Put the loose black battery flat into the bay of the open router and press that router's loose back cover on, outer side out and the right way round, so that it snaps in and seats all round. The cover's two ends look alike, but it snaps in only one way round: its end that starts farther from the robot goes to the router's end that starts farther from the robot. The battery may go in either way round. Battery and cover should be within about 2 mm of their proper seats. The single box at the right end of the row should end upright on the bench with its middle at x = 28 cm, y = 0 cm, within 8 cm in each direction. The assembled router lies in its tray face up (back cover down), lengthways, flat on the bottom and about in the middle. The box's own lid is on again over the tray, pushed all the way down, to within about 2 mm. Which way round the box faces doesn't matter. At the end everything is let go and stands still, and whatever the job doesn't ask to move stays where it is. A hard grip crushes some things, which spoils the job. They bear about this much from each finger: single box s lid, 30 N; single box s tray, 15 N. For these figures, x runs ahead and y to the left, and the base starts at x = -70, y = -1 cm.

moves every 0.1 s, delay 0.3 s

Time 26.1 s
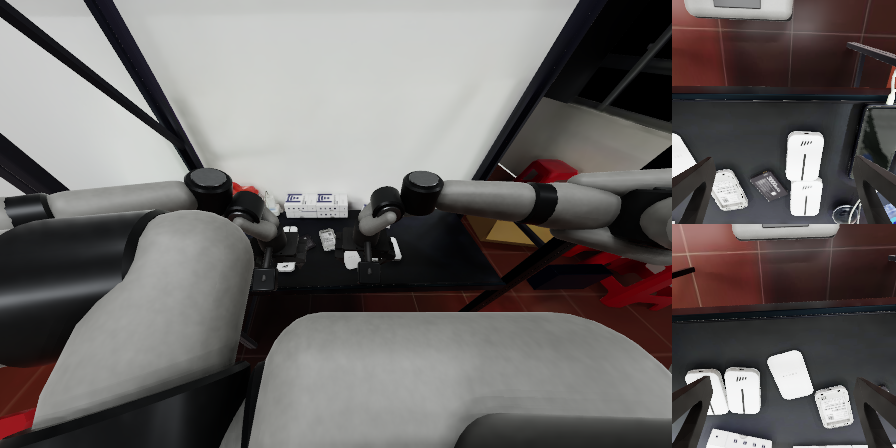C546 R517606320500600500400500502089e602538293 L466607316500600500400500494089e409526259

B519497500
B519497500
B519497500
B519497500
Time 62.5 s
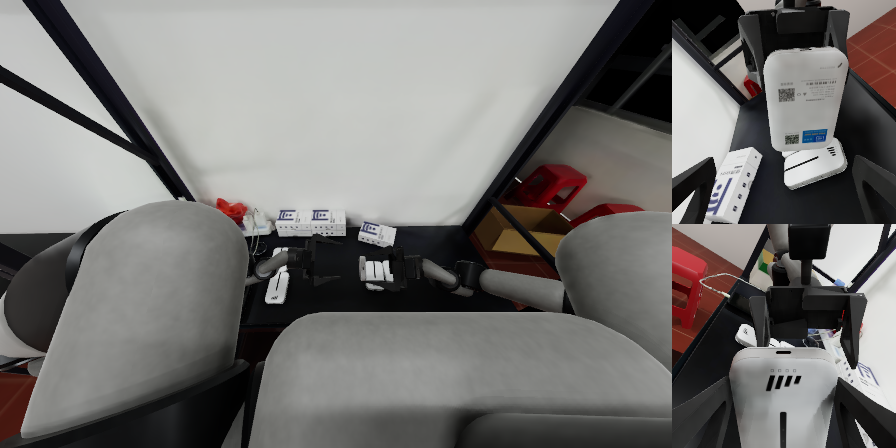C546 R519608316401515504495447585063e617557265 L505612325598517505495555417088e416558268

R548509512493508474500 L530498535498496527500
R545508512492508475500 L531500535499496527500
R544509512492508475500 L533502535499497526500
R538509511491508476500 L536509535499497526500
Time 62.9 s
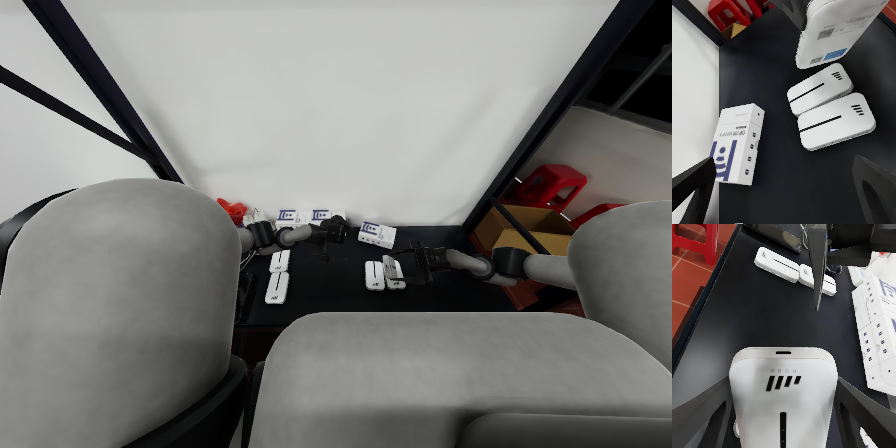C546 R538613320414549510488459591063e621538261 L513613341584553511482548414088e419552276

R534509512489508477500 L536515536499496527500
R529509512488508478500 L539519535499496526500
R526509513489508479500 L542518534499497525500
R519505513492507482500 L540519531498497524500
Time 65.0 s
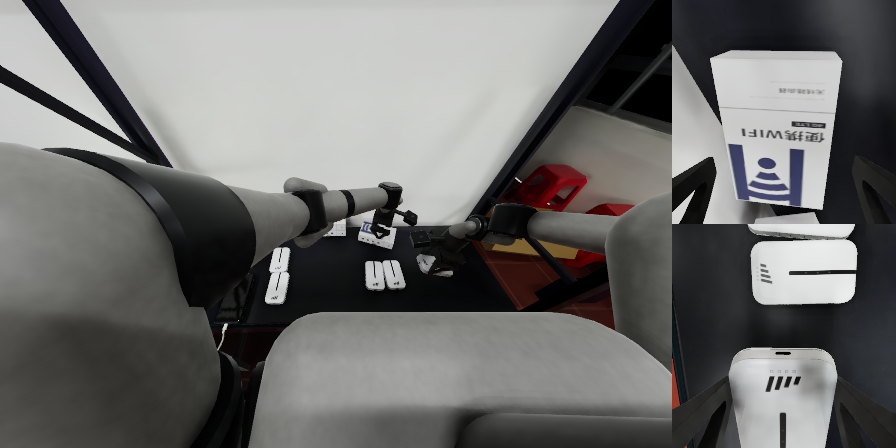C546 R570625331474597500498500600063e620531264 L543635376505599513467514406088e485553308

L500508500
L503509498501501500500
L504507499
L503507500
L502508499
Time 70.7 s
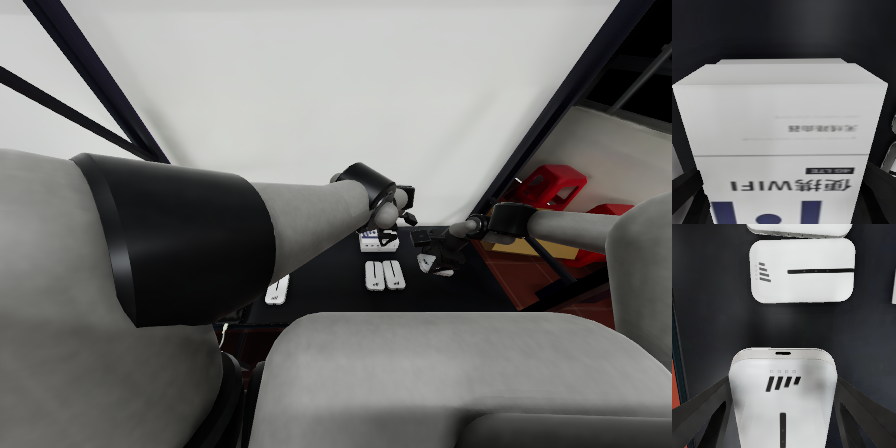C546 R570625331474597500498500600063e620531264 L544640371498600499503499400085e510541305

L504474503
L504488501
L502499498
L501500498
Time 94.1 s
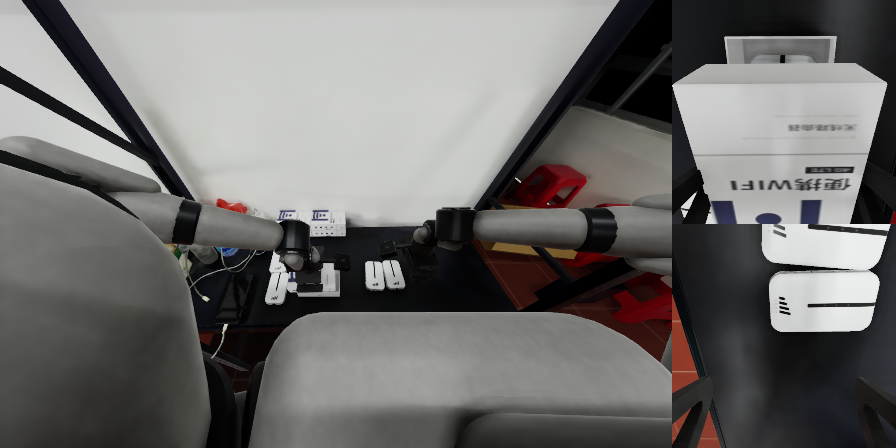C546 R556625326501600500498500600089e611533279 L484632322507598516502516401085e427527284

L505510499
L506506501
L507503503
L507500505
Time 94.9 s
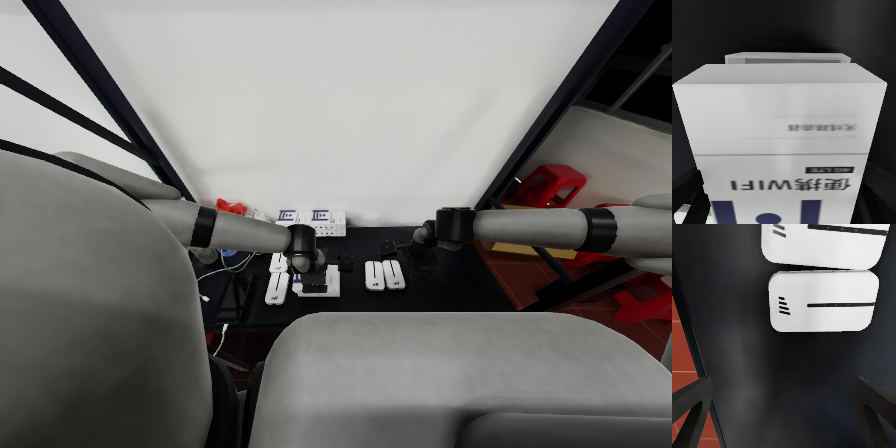C546 R556625326501600500498500600089e611533279 L487637325508598517502517401085e429532287

L506502502
L505504501497500501500
L504504500496500502500
L505504500495500502500
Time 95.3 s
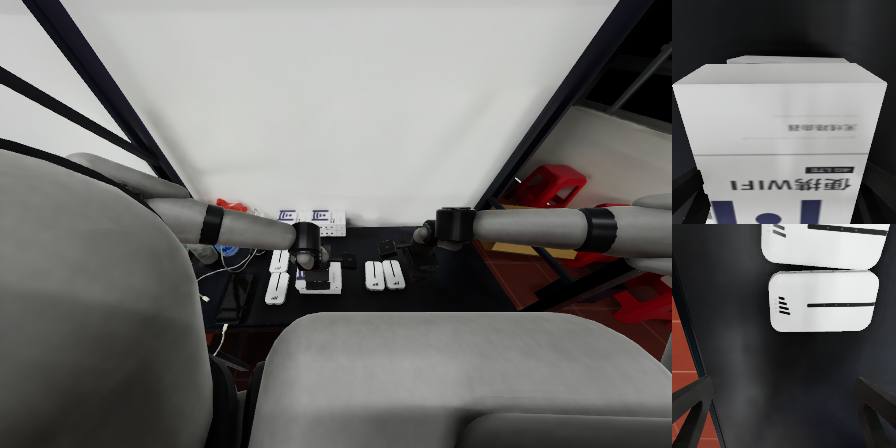C546 R556625326501600500498500600089e611533279 L489637327508598518502518402085e431533289

L505504500495500502500
L505503501495501502500
L505503500496501502500
L505503501496500502500
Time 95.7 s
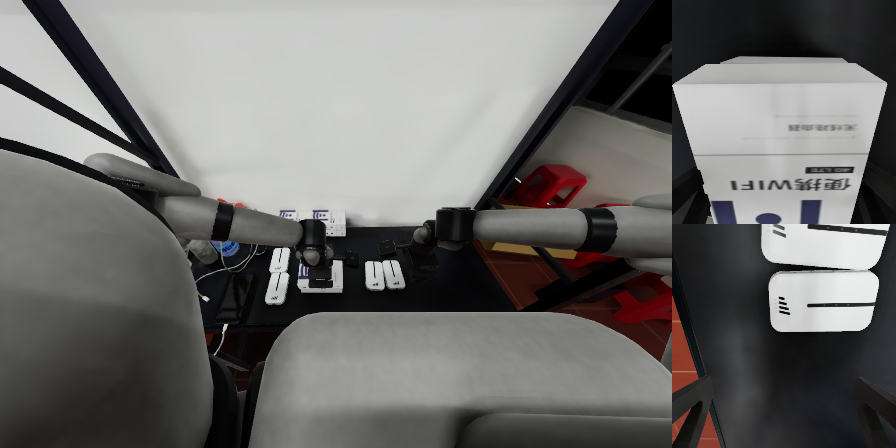C546 R556625326501600500498500600089e611533279 L490638328505599513502513401085e433535291

L505503502496500502500
L505503501495500502500
L505503500495501502500
L505502501496501502500
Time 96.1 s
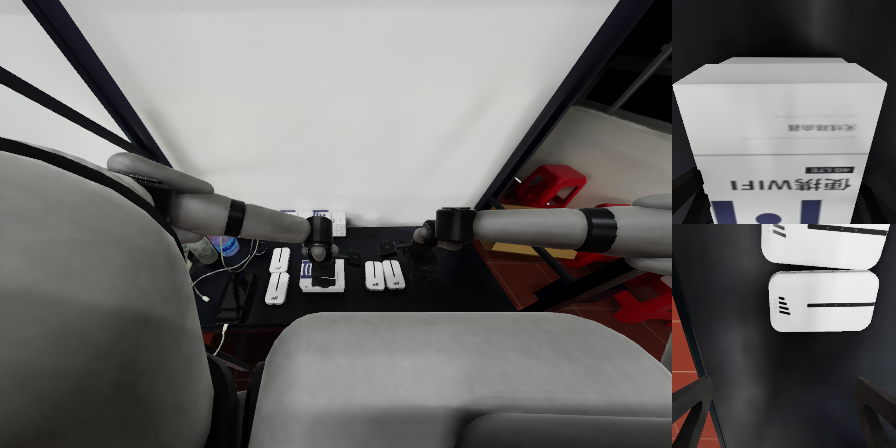C546 R556625326501600500498500600089e611533279 L492639329502600508502508400085e436536294

L505502502496500502500
L503501502
L502500500
L500500498
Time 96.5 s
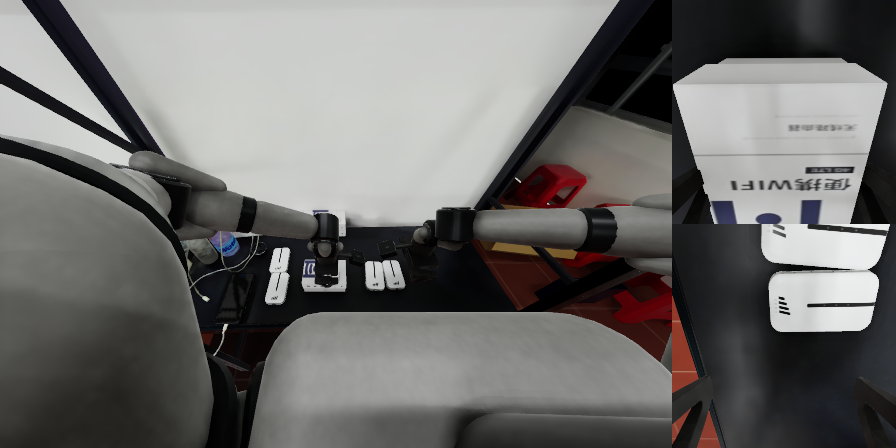C546 R556625326501600500498500600089e611533279 L493641329499600502501502400085e440537296

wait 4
L500501499
L500503499499501499500
L500505499
L500507499
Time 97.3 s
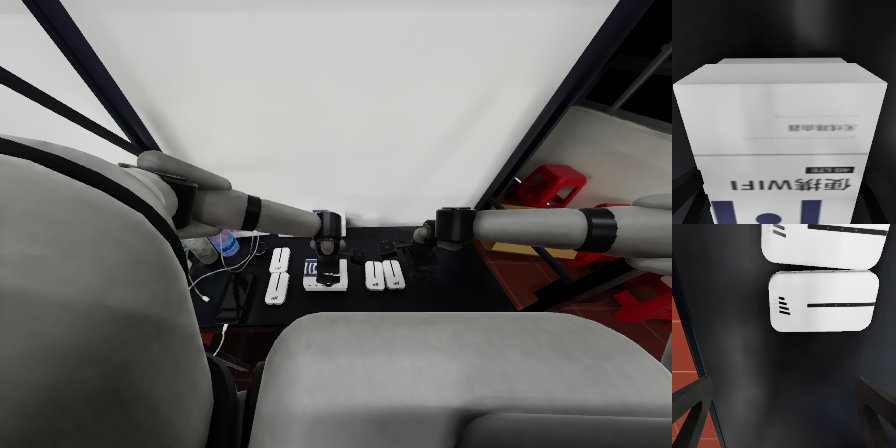C546 R556625326501600500498500600089e611533279 L494641330498600501501501400085e441537297

L501508500
L501508500
L502506500
L502507500
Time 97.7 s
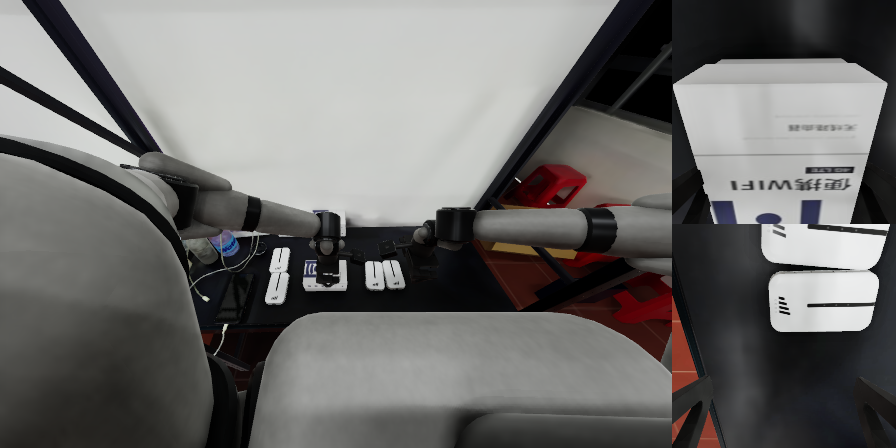C546 R556625326501600500498500600089e611533279 L494643330499600499502499400085e441538297

L502508500
L501507500
L502507500
L501508500
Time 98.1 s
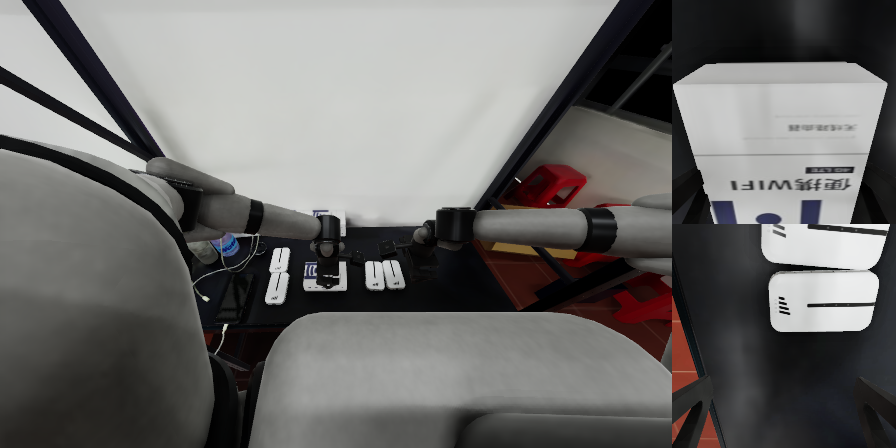C546 R556625326501600500498500600089e611533279 L494645330499600499502499400085e442540298

L502507500
L501504500
L501503500
L501502499
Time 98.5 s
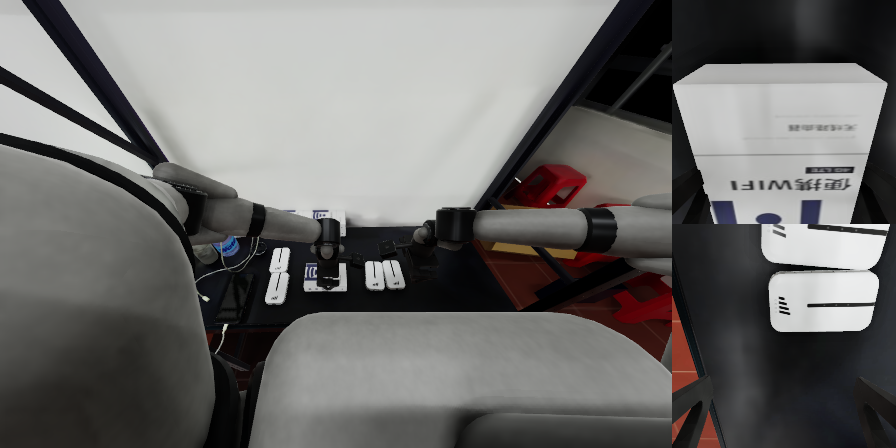C546 R556625326501600500498500600089e611533279 L494647330499600499502499400085e442541298

L501502499
L501502500
L501502500
L501502499
L501502499
L501501499
L501500499
L501500499500501499514
L501500499500501499505
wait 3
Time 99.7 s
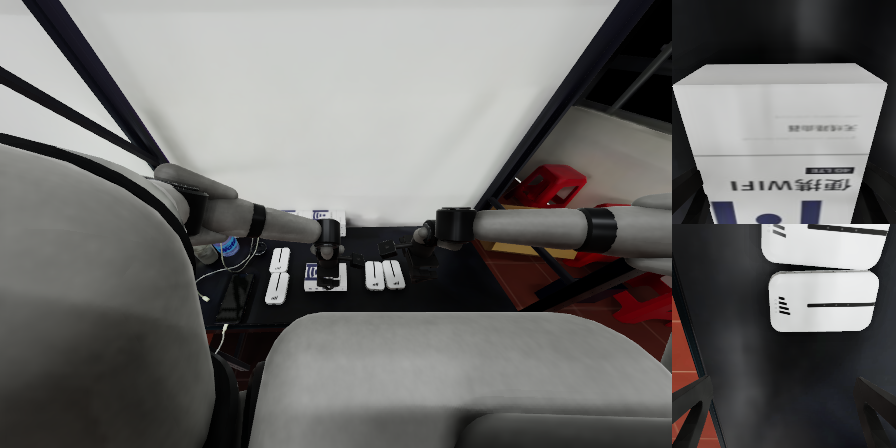C546 R556625326501600500498500600089e611533279 L494647330500600500501500400087e442541298

hold
L500489499
L500478499
L500465501
L498458502
L497458502
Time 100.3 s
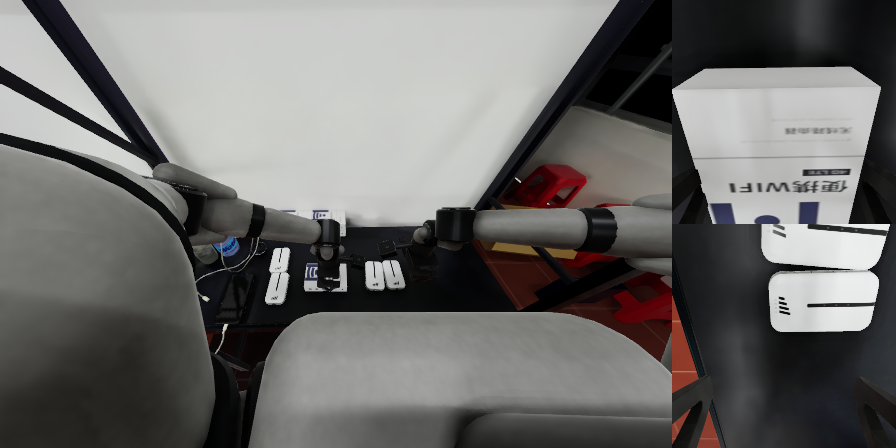C546 R556625326501600500498500600089e611533279 L495646330501600500500500400089e442540298

L497458503
L497465502
L498471501
L498484501
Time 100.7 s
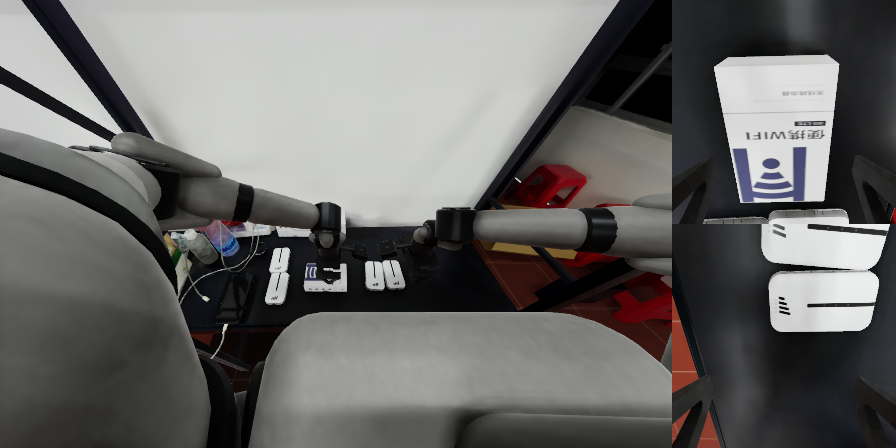C546 R556625326501600500498500600089e611533279 L495630329500600500499500400089e439529295

L499492500
L499497499
L499497499
L499497499
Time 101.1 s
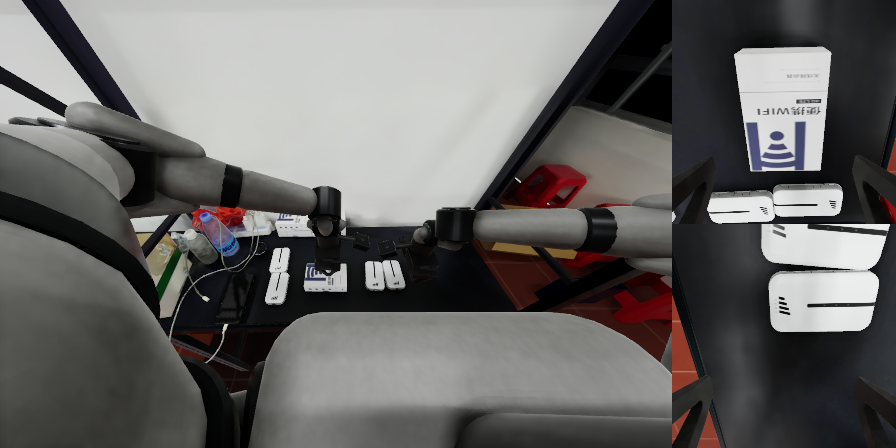C546 R556625326501600500498500600089e611533279 L495623330500600501499501400089e439524294

L499497499
L500498499
hold
hold
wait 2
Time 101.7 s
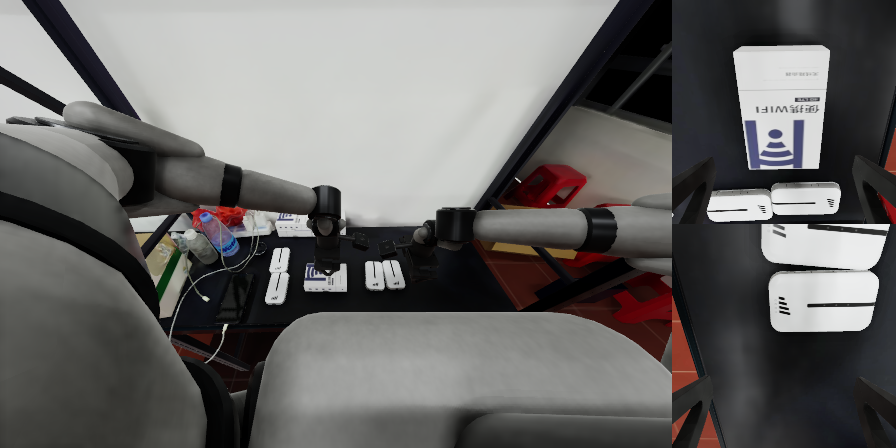C546 R556625326501600500498500600089e611533279 L494623330500600500500500400089e438524294

hold
hold
hold
hold
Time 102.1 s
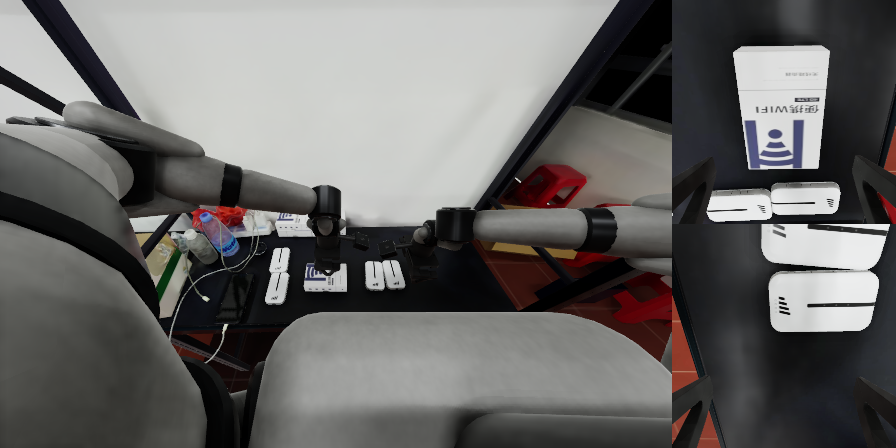C546 R556625326501600500498500600089e611533279 L494623330500600500500500400089e438524294

hold
hold
hold
hold
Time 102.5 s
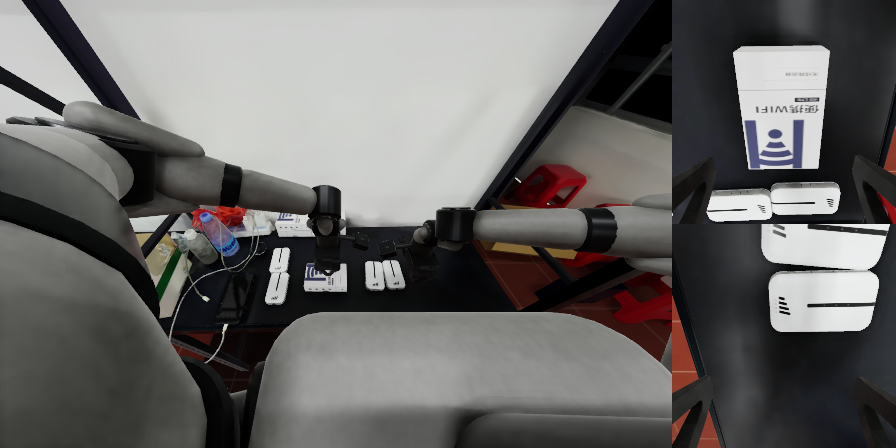C546 R556625326501600500498500600089e611533279 L494623330500600500500500400089e438524294

hold
hold
hold
hold
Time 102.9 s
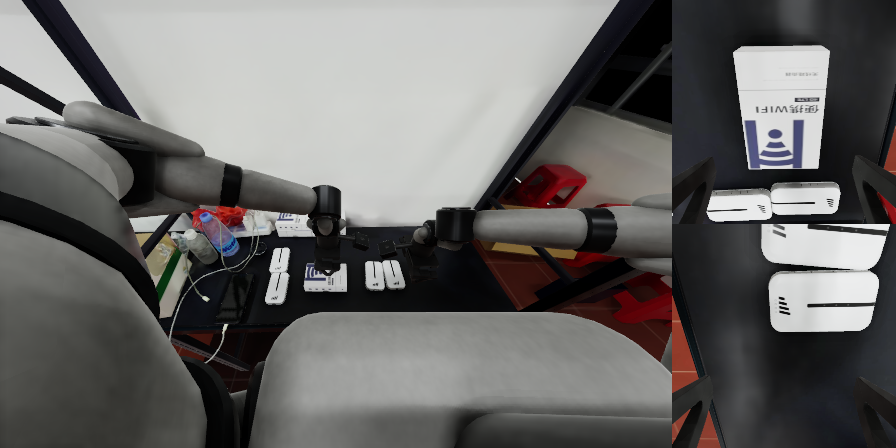C546 R556625326501600500498500600089e611533279 L494623330500600500500500400089e438524294

done
